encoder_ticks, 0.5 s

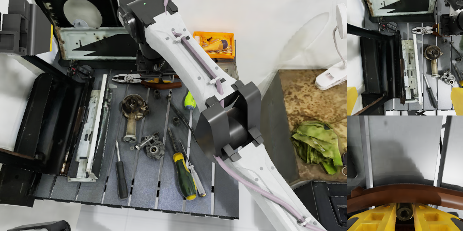R joints 39 171 177 -90 6 36, 432 100 13, 14 0 -99, 4 -100 1, 15. L joints 12 77 98 -85 7 11, 273 270 310, 46 -2 -89, -1 -100 2, 94. Camera 48 3 555, 45 9 -89, 10 -99 -5
2493,3990,4059,1024,2113,2461,15,2188,2923,3167,1084,2126,2175,94

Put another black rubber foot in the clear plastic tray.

2494,3921,4088,1010,2120,2466,0,2188,2923,3167,1084,2126,2175,94
